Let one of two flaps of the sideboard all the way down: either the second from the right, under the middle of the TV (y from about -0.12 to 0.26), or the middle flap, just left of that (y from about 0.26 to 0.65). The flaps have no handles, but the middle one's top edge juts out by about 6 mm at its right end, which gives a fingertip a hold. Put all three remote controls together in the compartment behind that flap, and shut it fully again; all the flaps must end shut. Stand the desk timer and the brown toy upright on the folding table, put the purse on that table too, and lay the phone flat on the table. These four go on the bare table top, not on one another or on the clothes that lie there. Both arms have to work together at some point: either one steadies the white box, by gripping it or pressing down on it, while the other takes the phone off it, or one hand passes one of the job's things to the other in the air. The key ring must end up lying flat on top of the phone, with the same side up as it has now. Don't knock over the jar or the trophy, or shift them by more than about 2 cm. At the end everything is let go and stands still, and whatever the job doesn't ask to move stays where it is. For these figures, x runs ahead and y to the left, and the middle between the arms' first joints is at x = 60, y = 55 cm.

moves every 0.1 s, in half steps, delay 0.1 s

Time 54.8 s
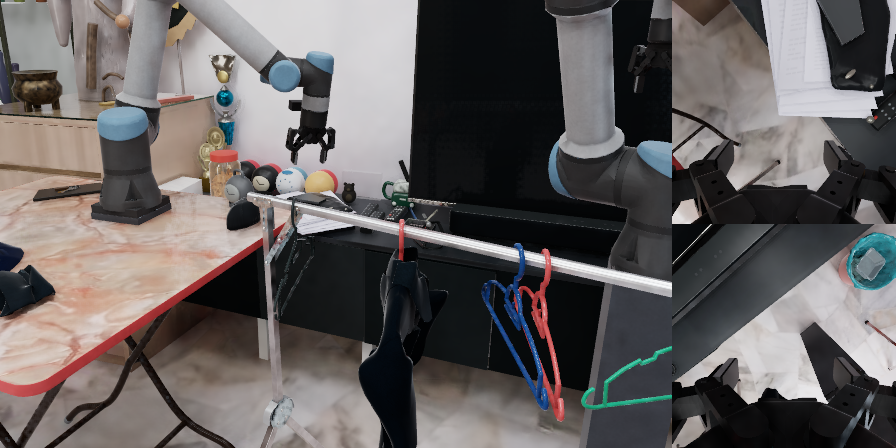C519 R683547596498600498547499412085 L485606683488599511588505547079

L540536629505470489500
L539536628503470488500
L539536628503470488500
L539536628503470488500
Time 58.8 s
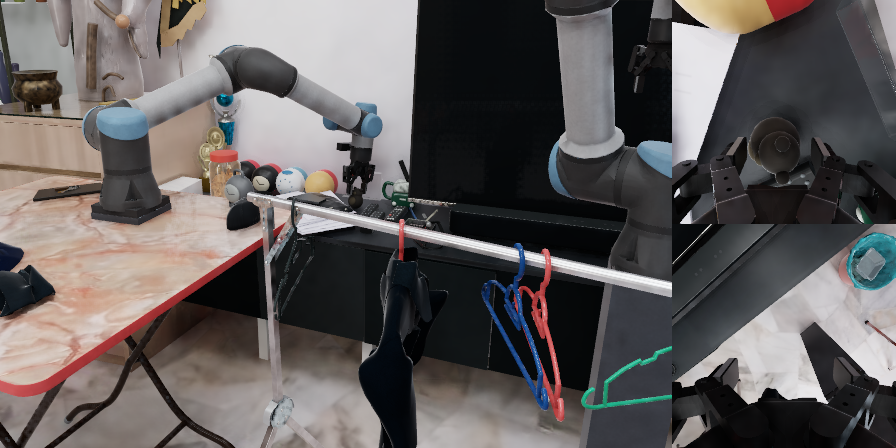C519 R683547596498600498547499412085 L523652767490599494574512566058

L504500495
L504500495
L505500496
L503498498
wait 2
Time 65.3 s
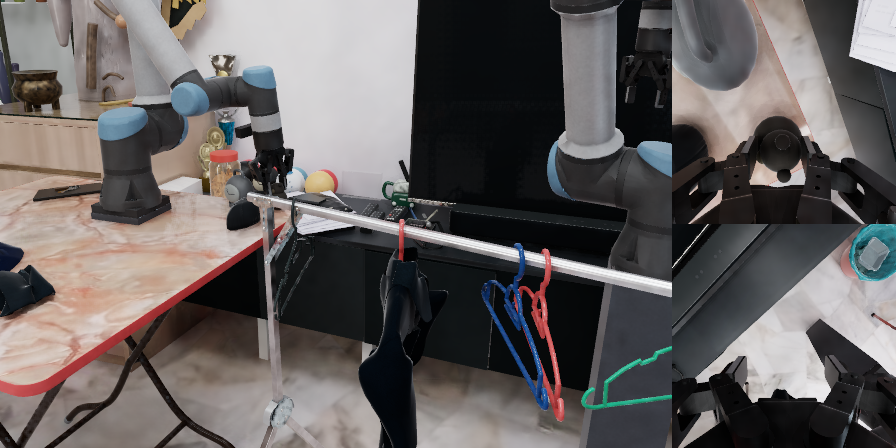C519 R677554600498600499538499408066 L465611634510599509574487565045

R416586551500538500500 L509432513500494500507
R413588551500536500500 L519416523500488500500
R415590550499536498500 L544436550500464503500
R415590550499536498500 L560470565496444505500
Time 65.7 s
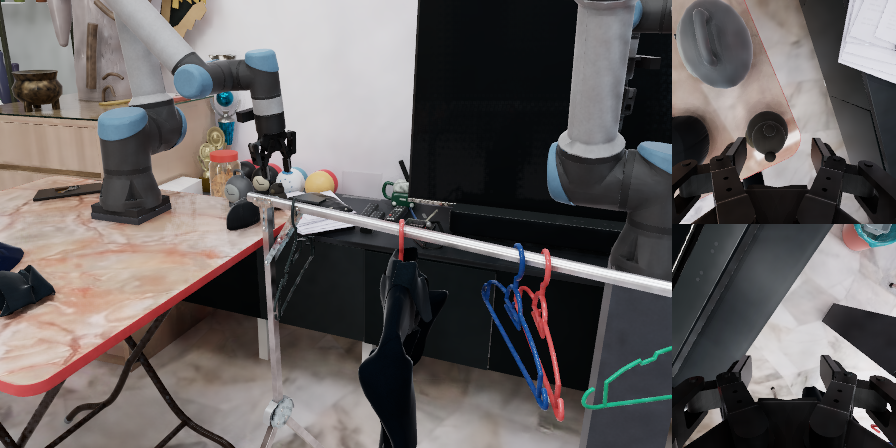C519 R662569610499600499516500401062 L467599637509599510571487569058

R415588550500538500500 L572502579495428506500
R415588550500536500500 L571508577495426506500
R417590549500534500500 L570512575495426506500
R418594547499534498500 L571512577495428506500
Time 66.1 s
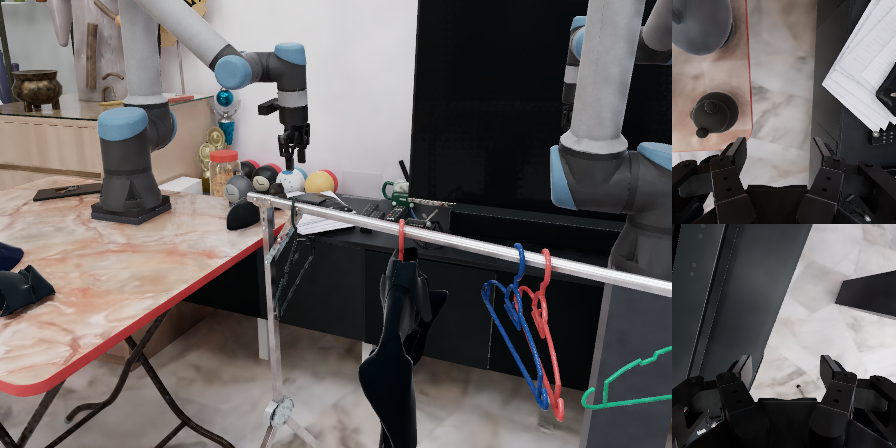C519 R646585619499600500492500400062 L479598650501600509536491593058

R421598545500532500500 L572518579495428506500
R425600543500530500500 L573522580496428508500
R431604541500526500500 L575530582496428508500
R434608538499526498500 L577534585495428506500
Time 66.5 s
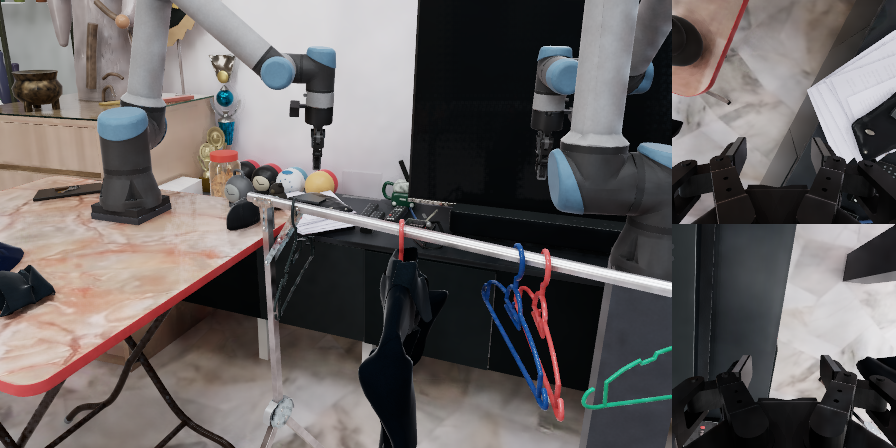C519 R632603628499600500473500404062 L492602664493600506492494599058

R442614535499520498500 L575544586496430505500
R448616533500518500500 L575548586496434505500
R457620526500510500500 L571554584496438505500
R465624523500508500500 L571558584495442506500
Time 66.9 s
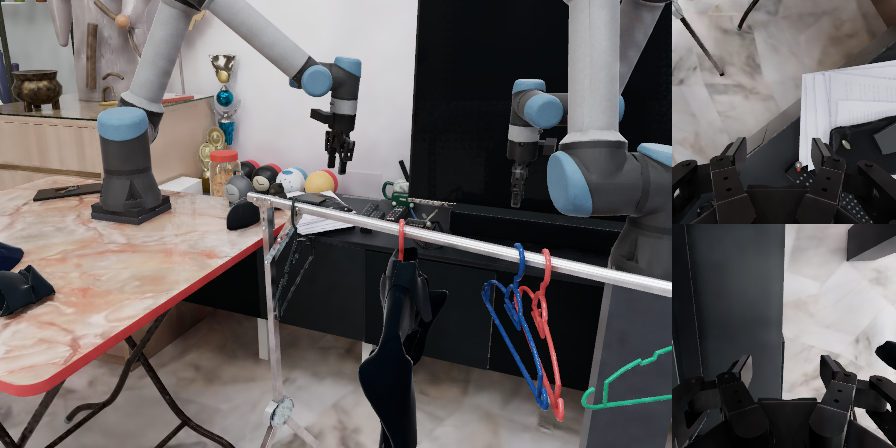C519 R622623634500600500460500408062 L506610679489599500451495587058

R471628518 L569562584495444506500
R476628518 L569562584496446505500
R476628515 L567562582496444505500
R478628514 L567564582496444505500
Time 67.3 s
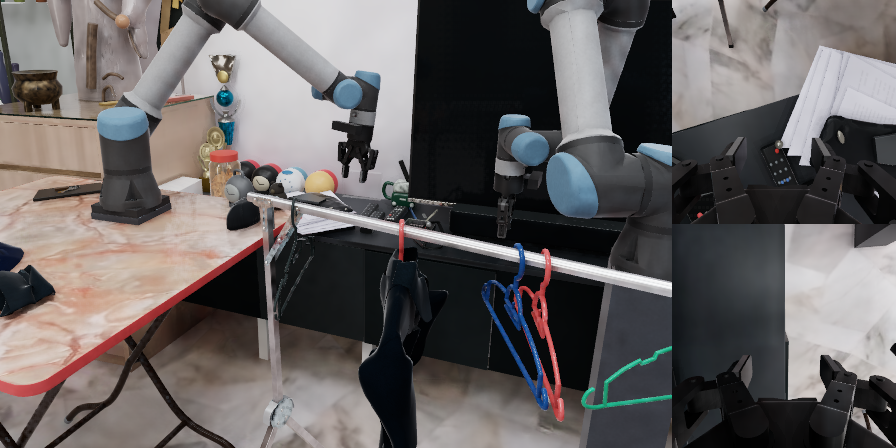C519 R617646638500600500458500409062 L519621694487599493424495564058

R484584509 L566568583496448505500
R492536503 L563570583496452505500
L550582575497468502500
L536594570498482501500
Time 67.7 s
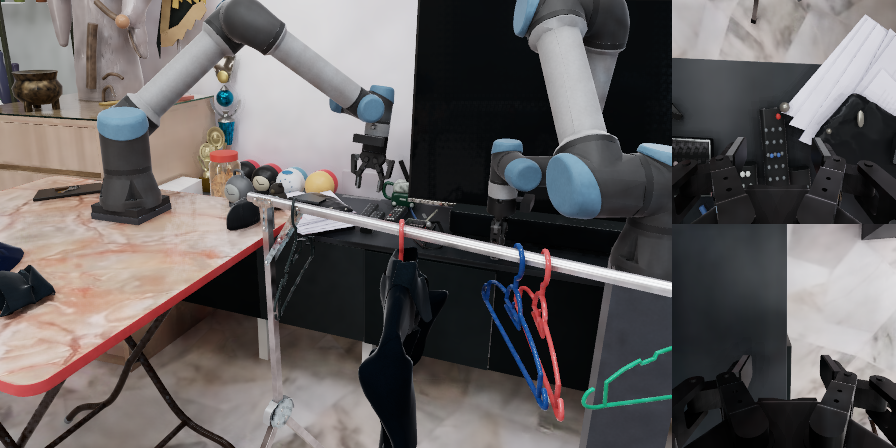C519 R615659639500600500458500409062 L531633709487598487408493538058

L516566543
L507528520
hold
hold
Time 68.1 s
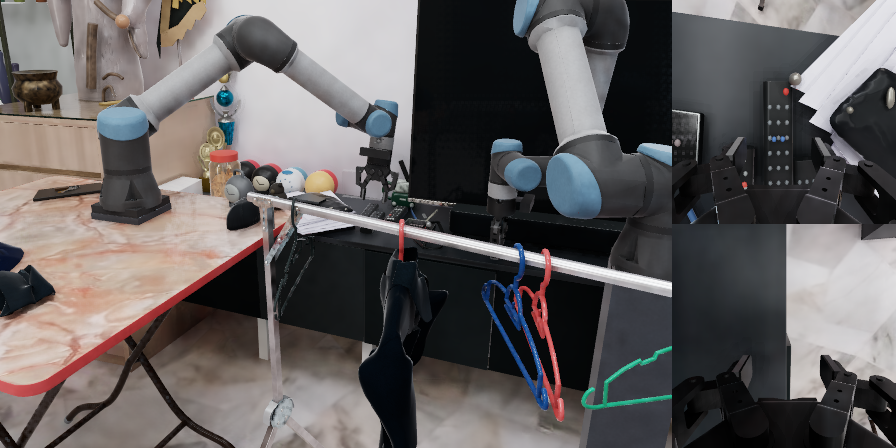C519 R615659639500600500458500409062 L534643716488598486406493533058

R499510478519500491500 L505520504496498495509
R499520454535500484500 L509540506496496491509
R499528434548500477500 L511554505495494489507
R500530436548500477500 L507554500497496492500
R501542450542500479500 L502550496
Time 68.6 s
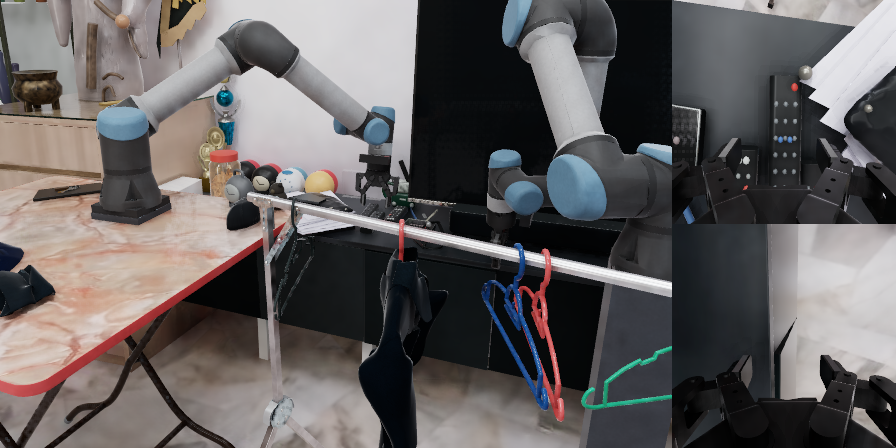C519 R614662632510597522459524412062 L536649717493598484405498531067

R501552464535500484500 L496548495
R503558483525500487500 L496542495
R502556493520500490500 L497540492
R505548504512500493500 L497532492
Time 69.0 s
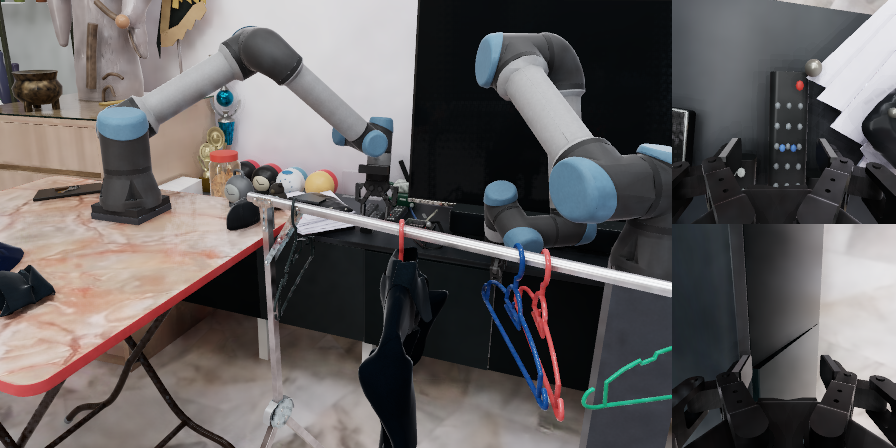C519 R615671627519588543463547420062 L536657716494598483405499531066

R505540506508500497500 L500526493
R507532510 L499516496
R507530510 L499510496
R501518509 L499504496
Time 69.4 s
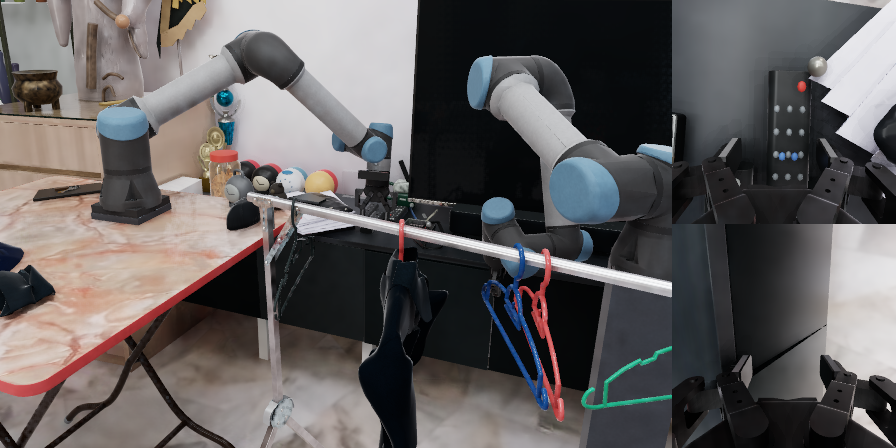C519 R615677628521586547464552422062 L536661716494598483405499531066

R494510505 L500502497
R492502503 L502502496
R492502503 L502502496
R497500502
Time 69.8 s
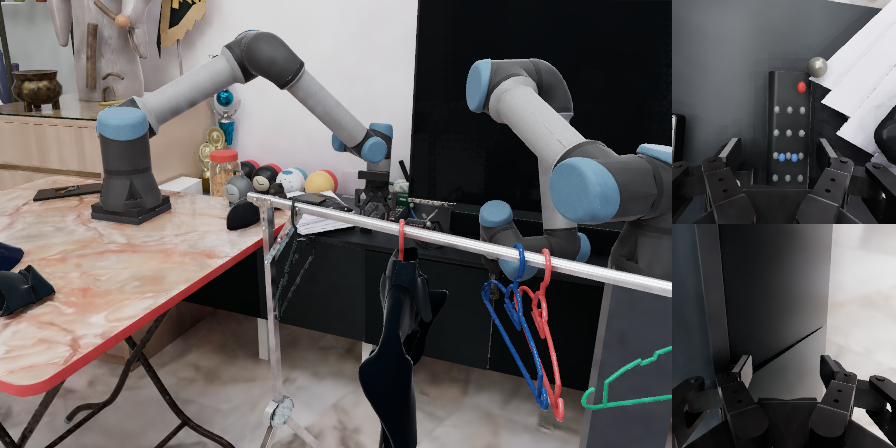C519 R614679629521586547464551422062 L536661715494598483405499531066

hold
hold
hold
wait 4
R496500501 L500500500500500497460
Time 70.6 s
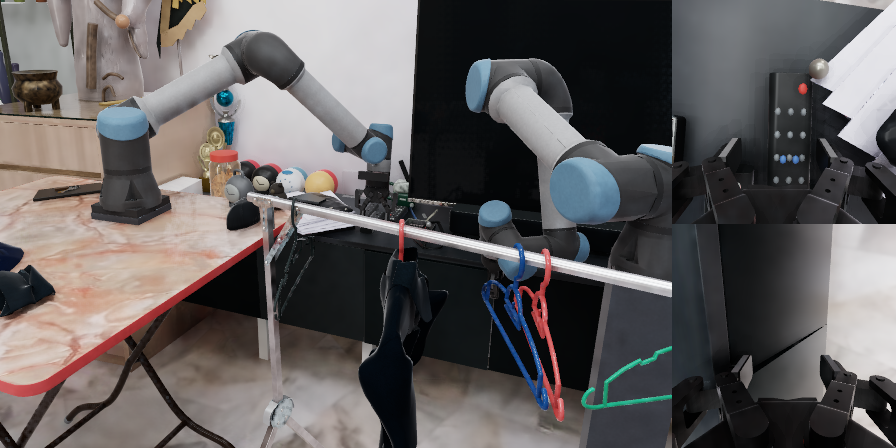C519 R614679629522586547464551422062 L536661715494598483405499531066

R494500499 L500500500500500497460
R489500488 L498498501500500500460
R485502479 L501494502500500500460
R480504470 L500496503500500500462
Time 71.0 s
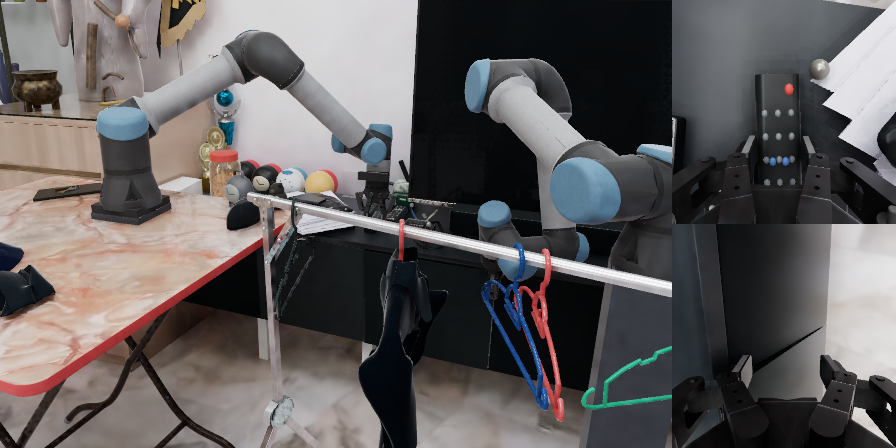C519 R614679628522586546464551422062 L536661715494598483405500531038

R481506467 L498500501500500500462
R480508465 L500498503500500500462
R480508465
R484506475
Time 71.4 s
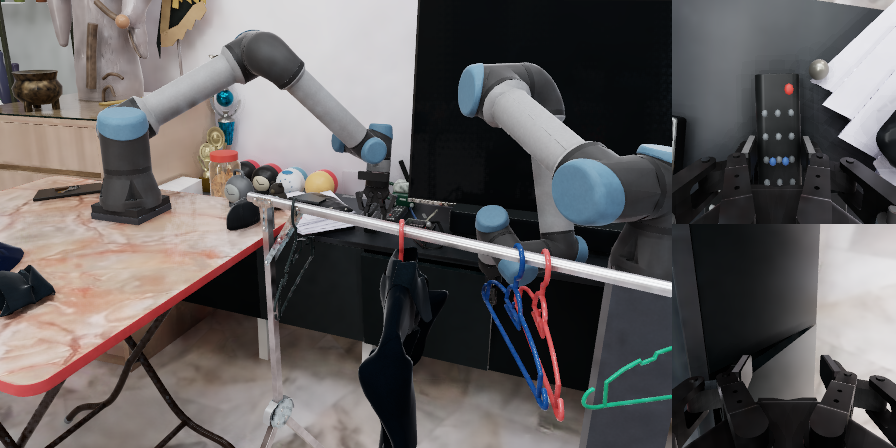C519 R611680622522586546464551422062 L536661715494598483405500531038

R487504482
R492502493
R493500498
R494500499
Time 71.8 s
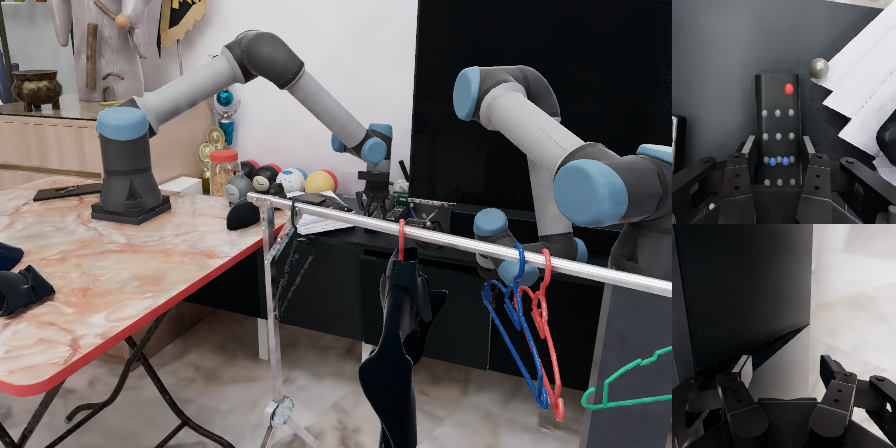C519 R610681619522586546464551422062 L536661715494598483405500531038

R494500499
R494500499
R496500501
R496500501
R496500501
R502500499 L500484500
R509500499 L500470500
R519498516 L500452497
R525498534 L501446494
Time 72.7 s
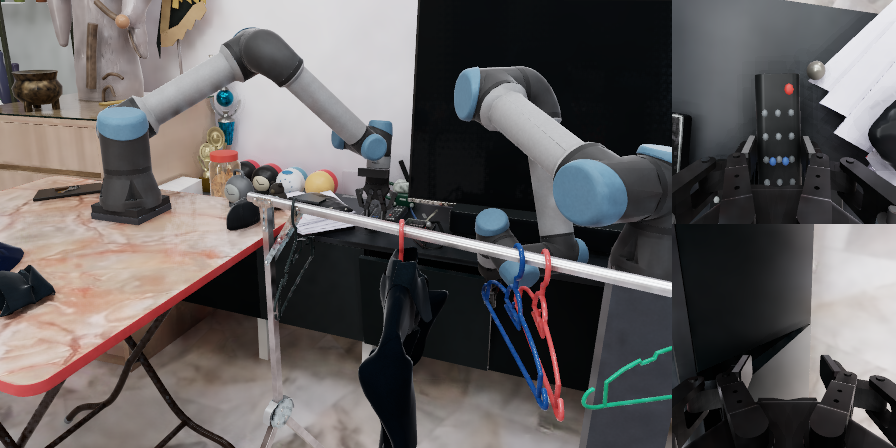C519 R610681620521586547464552422062 L536658715495598483405500531038

R523498542 L504432482
R519496540 L509424471500498500490
R507498527 L514434441500488500490
R497498517 L517452418500480500490
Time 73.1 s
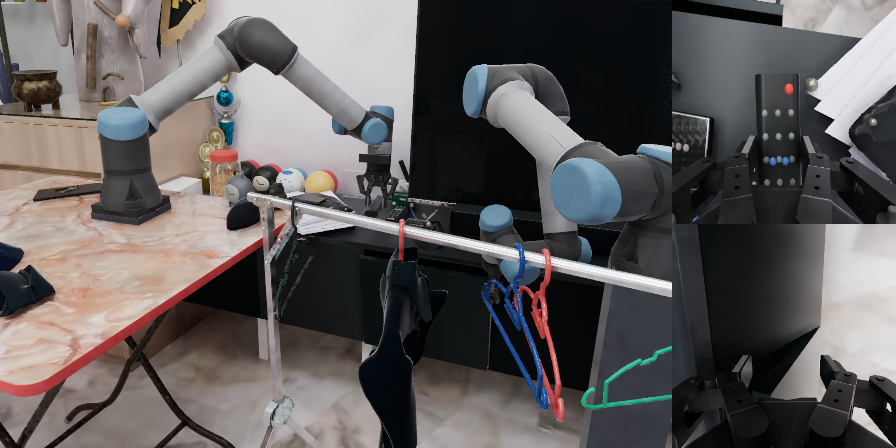C519 R614681626521586547464551422062 L537646712495598483404500529038

R479498513 L519478397500472500490
R467498516 L521490390500472500490
R459498518 L521500386500468500490
R460498517 L521500386500468500490
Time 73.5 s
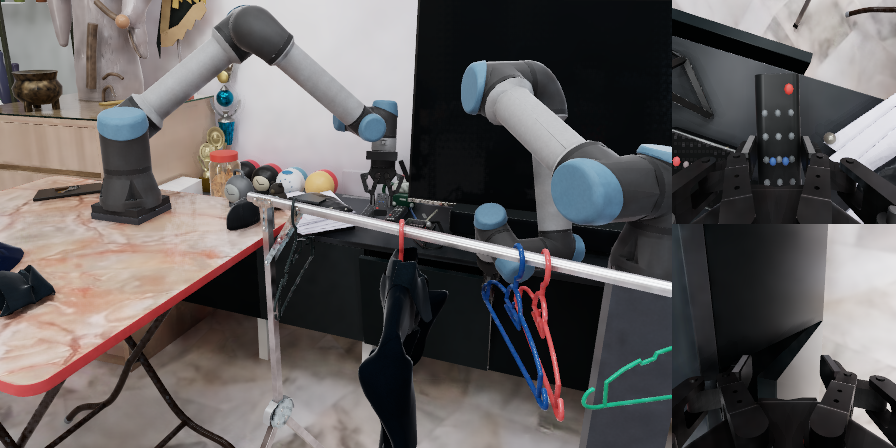C519 R610681629521586547464551422062 L540641695497599483401500513038

R469496498500500503500 L522500387500468500490
R479496481496500505500 L522498387500470500490
R479502458491494521500 L521498386499468498490
R478506449487488537500 L519498387499468498490
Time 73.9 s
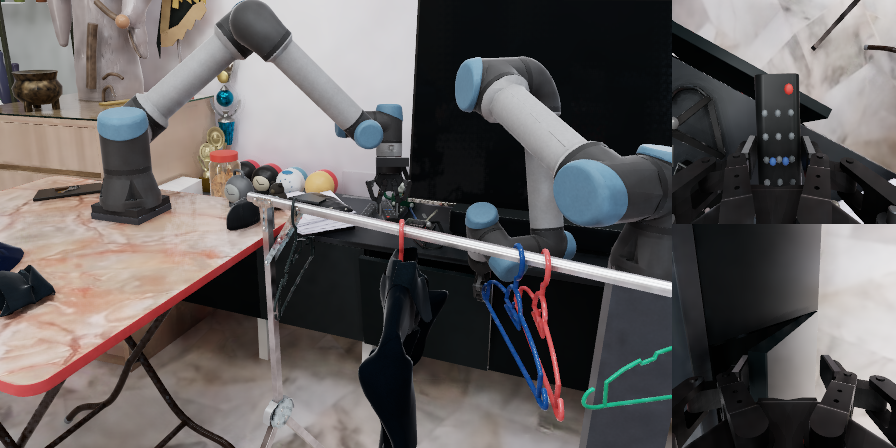C519 R605681627519587545463549421062 L543641675501599483400500493038

R478512449488480548500 L519500387499468498490
R483518456491476549500 L522500387500468500490
R486522463494472549500 L521500386500468500490
R487524465495468548500 L519500387500468500490
